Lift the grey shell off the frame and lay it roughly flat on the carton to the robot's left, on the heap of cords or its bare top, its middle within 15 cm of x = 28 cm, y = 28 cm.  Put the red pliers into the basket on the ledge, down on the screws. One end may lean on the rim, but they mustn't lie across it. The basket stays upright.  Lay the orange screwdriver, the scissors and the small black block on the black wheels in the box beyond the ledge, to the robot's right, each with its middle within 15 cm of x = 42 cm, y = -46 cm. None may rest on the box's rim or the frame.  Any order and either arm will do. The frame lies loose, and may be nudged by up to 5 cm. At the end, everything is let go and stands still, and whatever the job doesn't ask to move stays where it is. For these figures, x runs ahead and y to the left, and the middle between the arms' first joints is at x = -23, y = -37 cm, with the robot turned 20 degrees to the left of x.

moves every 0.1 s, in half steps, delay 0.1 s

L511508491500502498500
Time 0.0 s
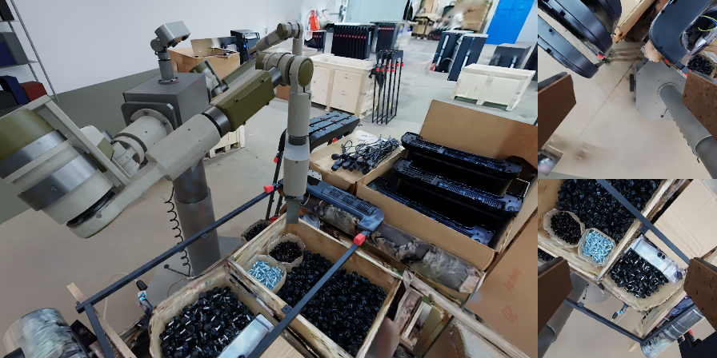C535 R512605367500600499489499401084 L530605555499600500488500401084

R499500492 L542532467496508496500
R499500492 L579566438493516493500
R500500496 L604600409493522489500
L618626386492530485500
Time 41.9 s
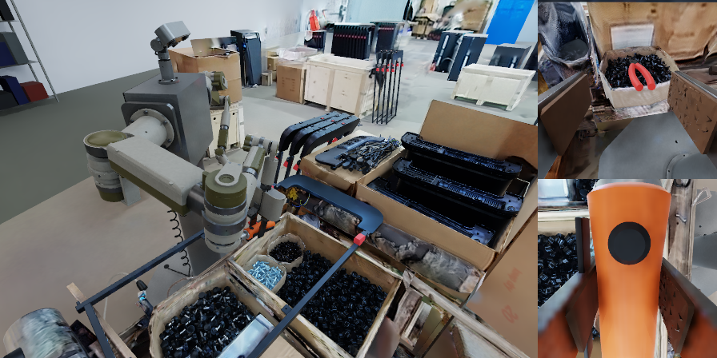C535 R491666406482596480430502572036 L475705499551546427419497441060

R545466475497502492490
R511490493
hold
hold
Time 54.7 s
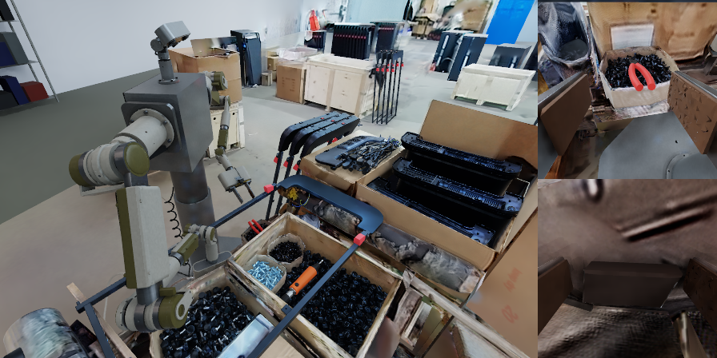C535 R443751406497599490586508551083 L475705499551546427419497441060

R500504500
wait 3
R500498500
R500496498
R500496498
hold
R500500500500500500460
R500500500500500500460
R500500500500500500460
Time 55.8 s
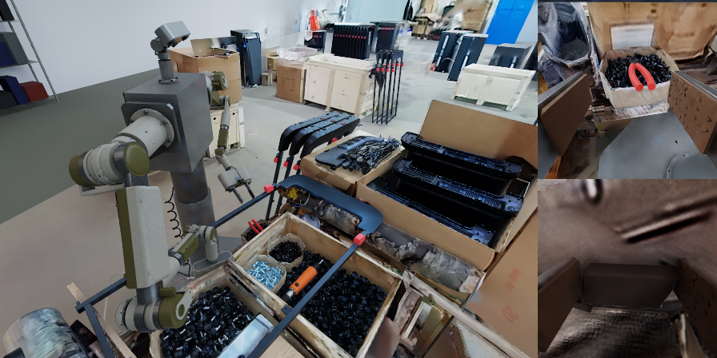C535 R443751406497599490586508551067 L475705499551546427419497441060

R500500500500500500460
R500500500500500500460
R497472508501494506490
R496442517501486512490
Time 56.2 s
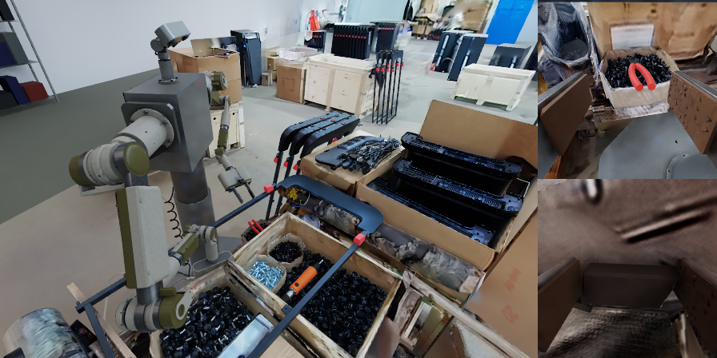C535 R443750406496599490585509552067 L475705499551546427419497441060

R499448526502478518490
R499462530503474522490
R508456533505472522490
R520448530504470520490
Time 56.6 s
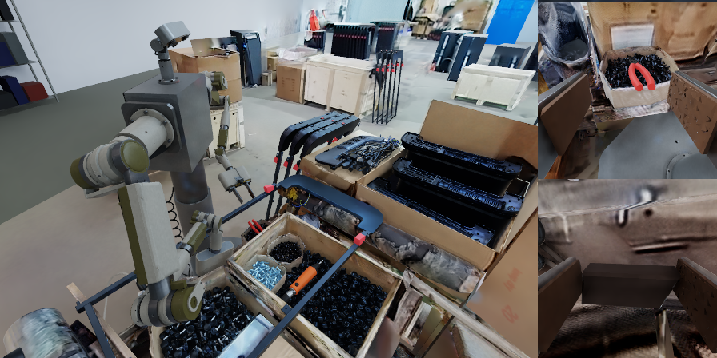C535 R441739411481598489570521568067 L475705499551546427419497441060

R532438531504472518490
R538432534504474516490
R542416535502478514490
R540404534502482514490
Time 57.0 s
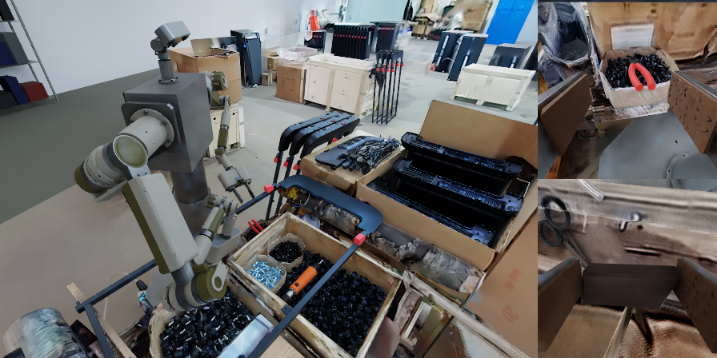C535 R446726417471595486554528580067 L475705499551546427419497441060

R523398524498486514490
R504392514492490515490
R511394507486494504490
R524396501483494492490
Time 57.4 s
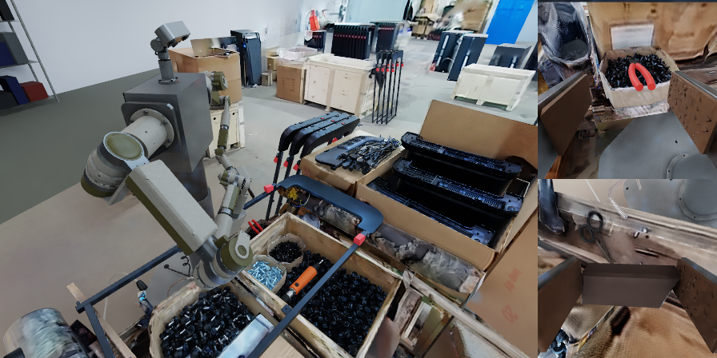C535 R449704420463590479543537582067 L475705499551546427419497441060

R549416502488496479490
R569438504490500469490
R553462504493500477490
R532480502496500486490
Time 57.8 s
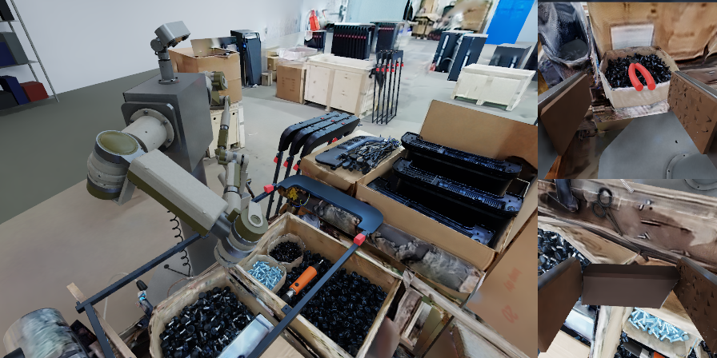C535 R459688420477592469547539579067 L475705499551546427419497441060

R526486501497500488490
R524486501497500488490
R524486501499500488490
R524486501499500488490
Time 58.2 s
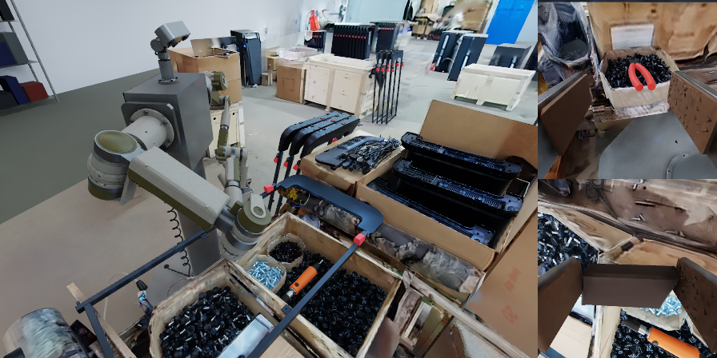C535 R466684420486593467551535578067 L475705499551546427419497441060

R518488500497502492490
R520490500497500492490
R524488499499500488490
R524488499499500488490
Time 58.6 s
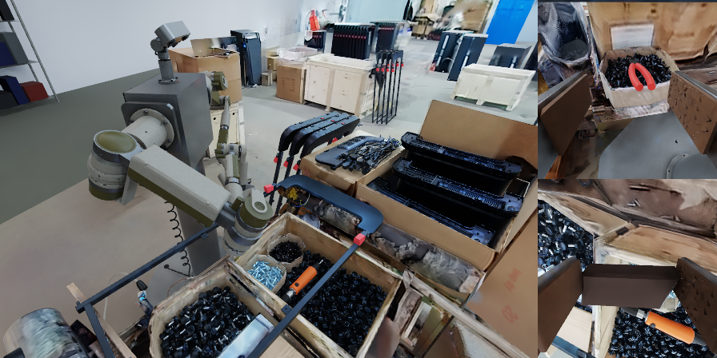C535 R470682420492593465553533578067 L475705499551546427419497441060

R526488497497500488490
R526486497497500490490
R524486499499500490490
R520490500499502490490
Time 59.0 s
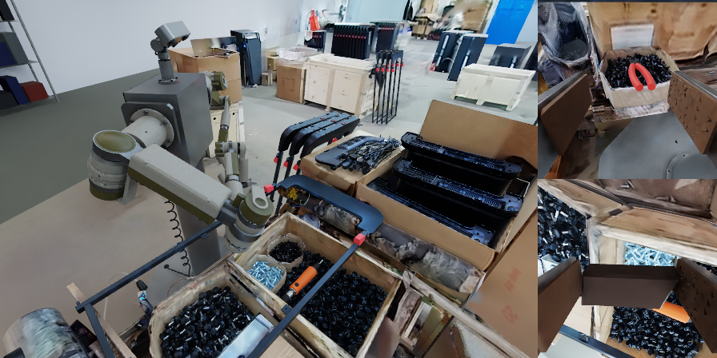C535 R475679420500593464556530577067 L475705499551546427419497441060

R541476493494502481490
R567460486490502469490
R572450480488502465490
R567446472486502465490
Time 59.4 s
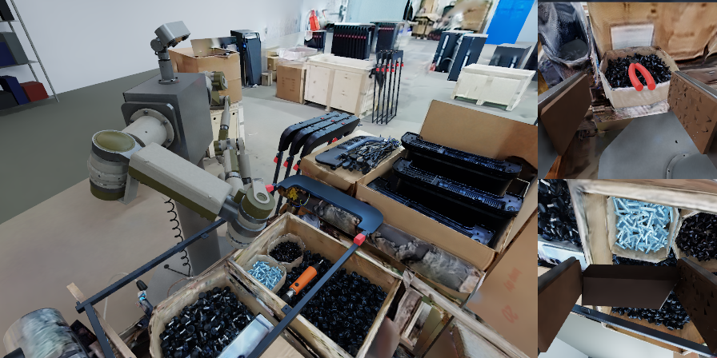C535 R488671416518588457563523574067 L475705499551546427419497441060

R565446472486502467490
R565446470486502467490
R536470484494502481490
R508496499
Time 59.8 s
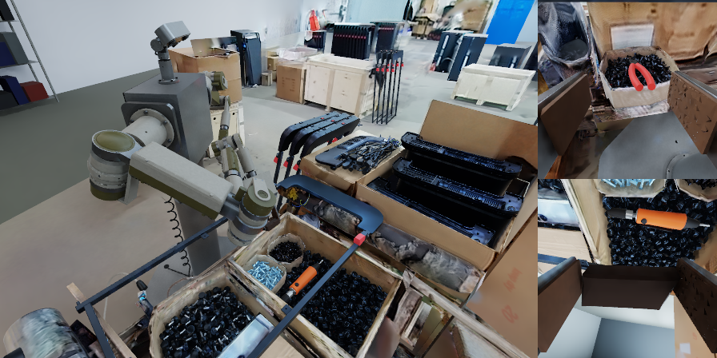C535 R500661411535578449568516572067 L475705499551546427419497441060

hold
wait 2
R504508500
R518532498504504504490
R538564494511508505490
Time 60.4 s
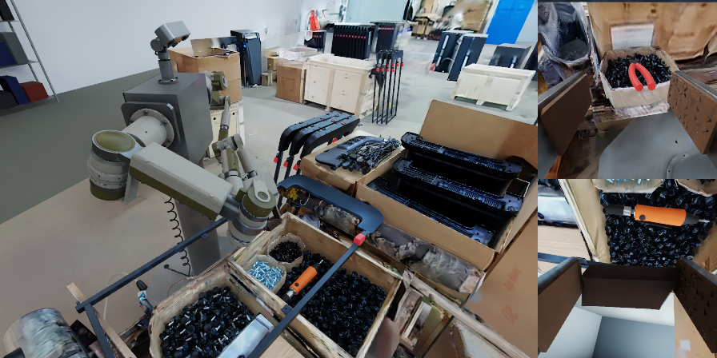C535 R502664412535580450569515571067 L475705499551546427419497441060

R558588479511508505490
R570606464511508505490
R580620444510508503490
R586624422508506499490
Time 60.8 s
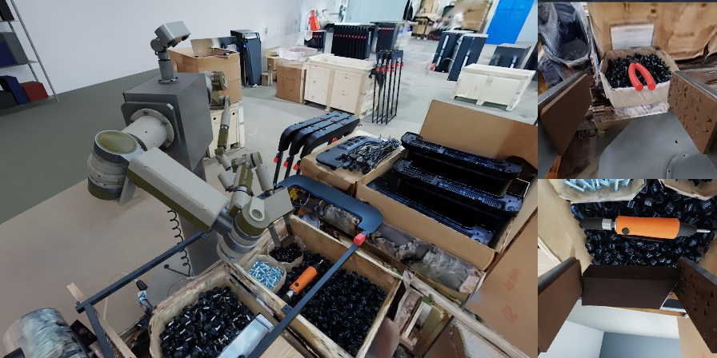C535 R518686406531585457571509569067 L475705499551546427419497441060

R583624400504502498490
R573616383498498496490
R558602379494498497490
R541584387492496497490
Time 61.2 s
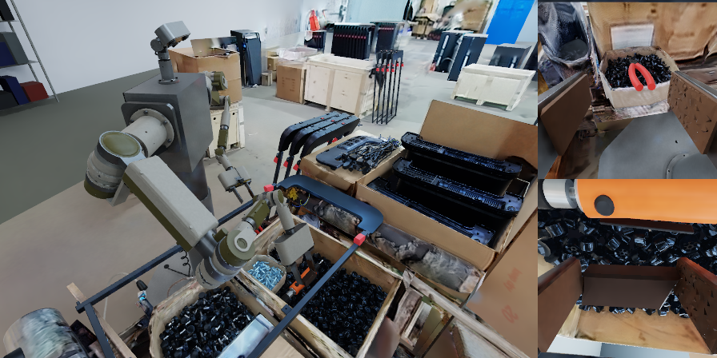C535 R533708387533584458571507570067 L475705499551546427419497441060

R526562410494494497490
R511536442
R501514476
R499502494
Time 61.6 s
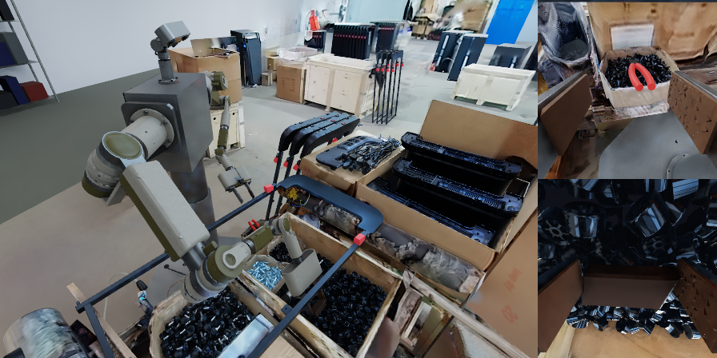C535 R539719370536582456570508571067 L475705499551546427419497441060

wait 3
R500502500
R500504500
R500504500
R500506502
R500506502
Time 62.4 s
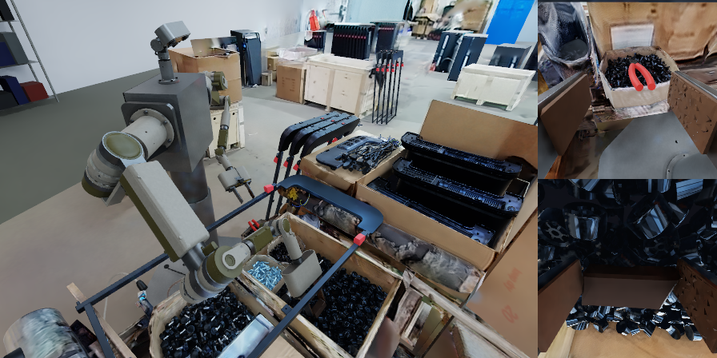C535 R539720370536582456569508572067 L475705499551546427419497441060

R500504500
R500504500
R500506500
R500506500
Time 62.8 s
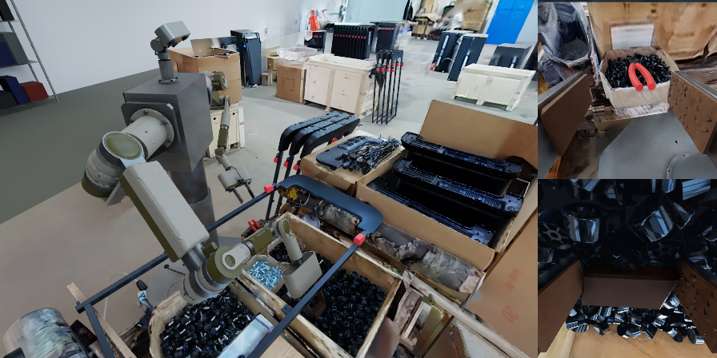C535 R539721370536582456569508571067 L475705499551546427419497441060

R500504500
R500504502
R500500500
R500500500
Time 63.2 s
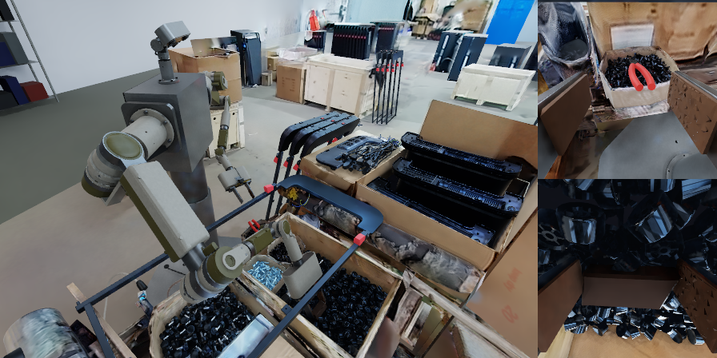C535 R539721370536582456569508571067 L475705499551546427419497441060

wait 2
R500498500
R500494500
R500496500500500500514
R500498500500500500514
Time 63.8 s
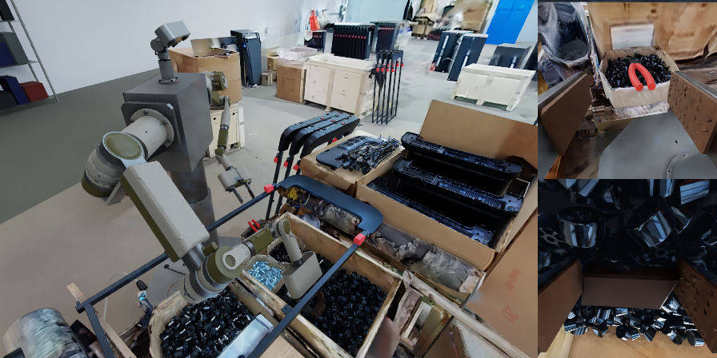C535 R539721370536582456569508572069 L475705499551546427419497441060

R500500500500500500508
hold
hold
hold
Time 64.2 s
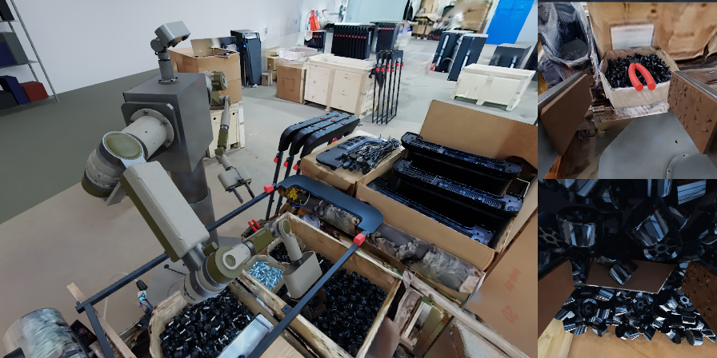C535 R539721370536582456569508572081 L475705499551546427419497441060

R482464520
R462430541
R449432550499502506500
R437440551499504510500
R436442554499504510494
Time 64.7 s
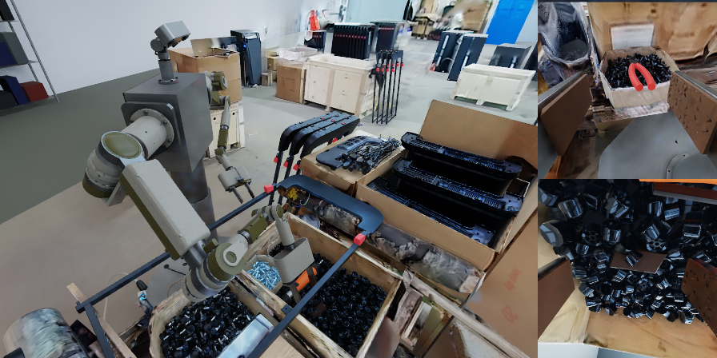C535 R529709378532583454570512570081 L475705499551546427419497441060

R434442554497504510494
R432444556499504512495
R434444554499504512500
R432444554498506514500
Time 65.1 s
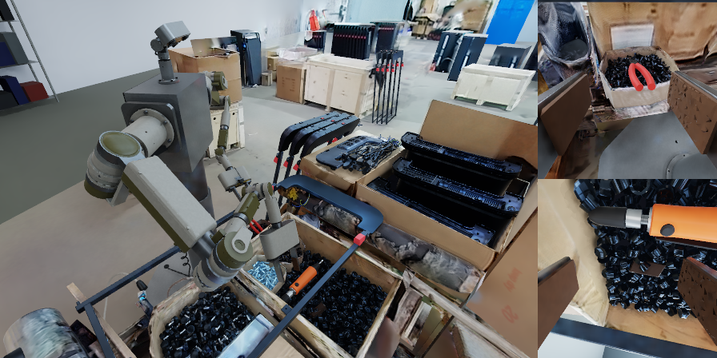C535 R512695390521585451572520567074 L475705499551546427419497441060

R432446556498508518500
R432446554496508521500
R434446554496508521500
R432446556498508520500
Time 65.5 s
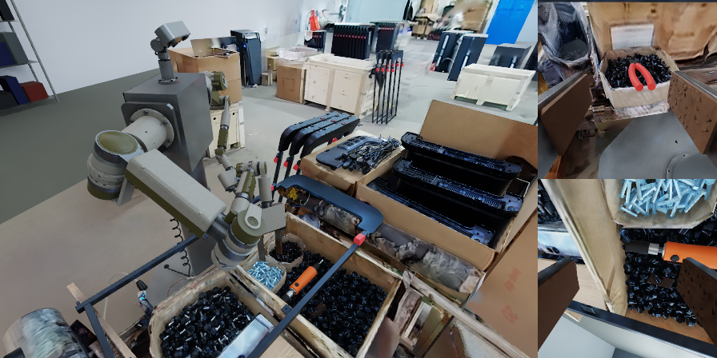C535 R498685399506585448572532561074 L475705499551546427419497441060

R432446556498508520500
R432446554496508521500
R430446552496508519500
R430444552496508519500
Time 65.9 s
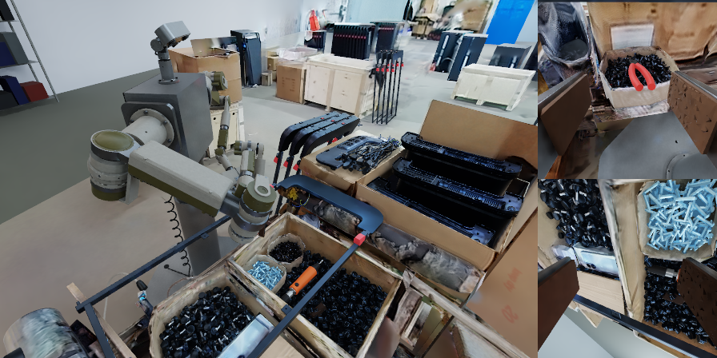C535 R482673411489584446570545555074 L475705499551546427419497441060

R432444552496506521500
R432446552496508521500
R432446552496508519500
R430444552496508521500
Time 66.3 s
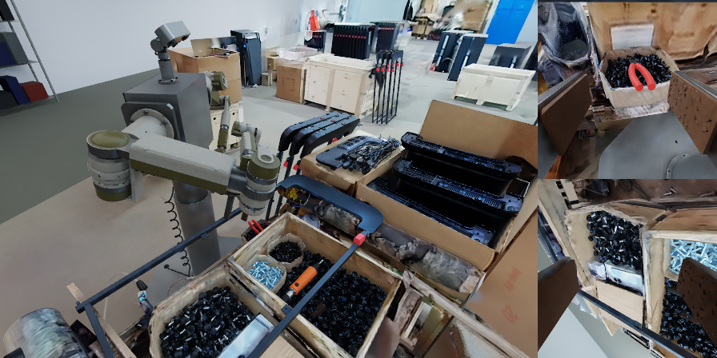C535 R466661422473579445566557549074 L475705499551546427419497441060

R432446552496508521500
R463470530499504510500
R495492507
hold
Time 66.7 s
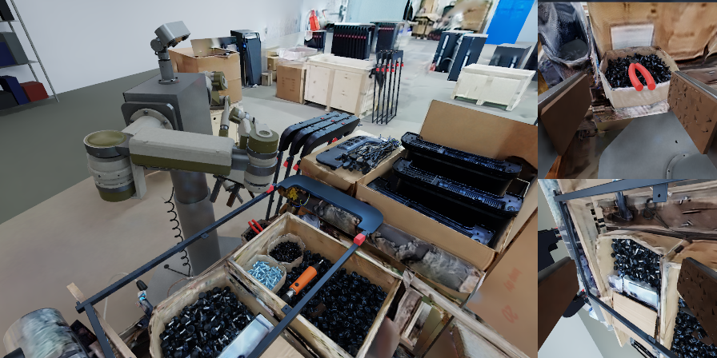C535 R455653430462574445561565546074 L475705499551546427419497441060

hold
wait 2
R500506500
R502518500502502500500
R504534500508504499500
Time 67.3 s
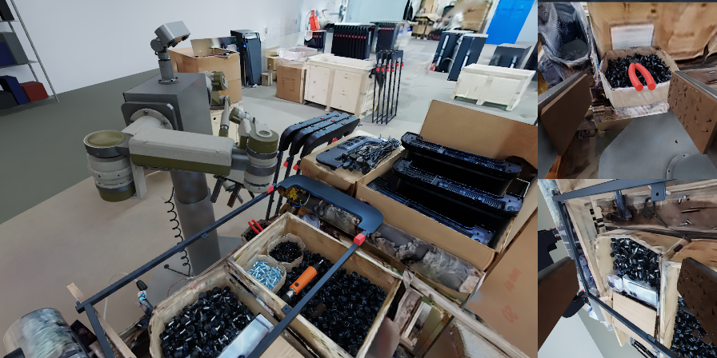C535 R456654430462575445561564546074 L475705499551546427419497441060

R506552499510506501500
R508568497512506501500
R506582495514508498500
R501594490514508498500
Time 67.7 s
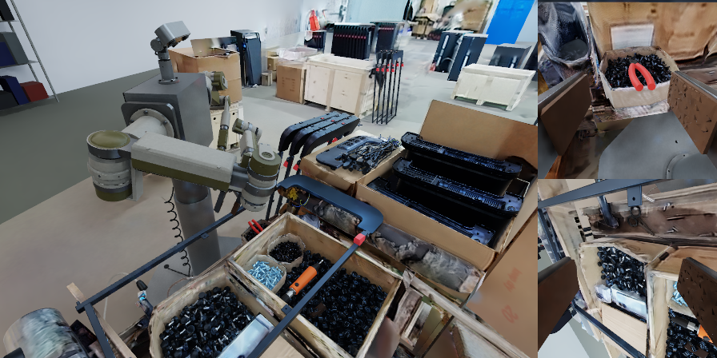C535 R458669430461580455565559549074 L475705499551546427419497441060

R492604485514508498500
R488612481514510498500
R483616474514508496500
R472618465512508497500
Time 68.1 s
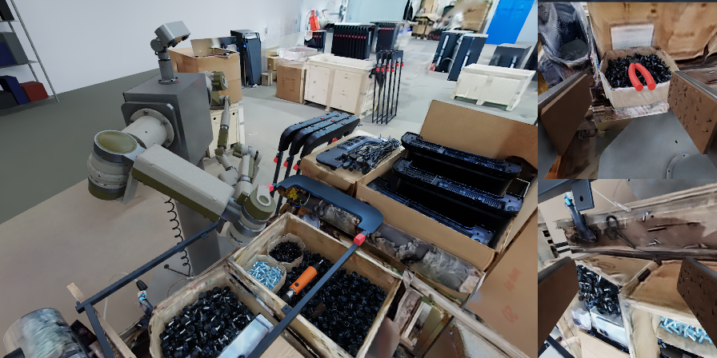C535 R458689427461585466569552551074 L475705499551546427419497441060

R461618458510506497500
R452614453507504495500
R442606448504502496500
R437596443501500494500
